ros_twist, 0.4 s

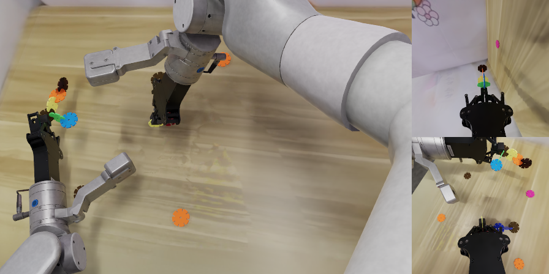R 396 44 79, -26 55 -79, 93 37 -5, 1. L 380 250 107, 93 36 -13, -17 10 -98, 1. Camera 142 -219 713, 32 25 -92, 8 -97 -23

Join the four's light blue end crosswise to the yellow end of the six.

right_twist: {linear: {x: 0.024, y: 0.105, z: 0.029}, angular: {x: 0.03, y: 0.13, z: -0.47}}
right_gripper: {position: 0.000}
left_twist: {linear: {x: 0.002, y: -0.002, z: 0.001}, angular: {x: 0.02, y: 0.01, z: 0.00}}
left_gripper: {position: 0.000}
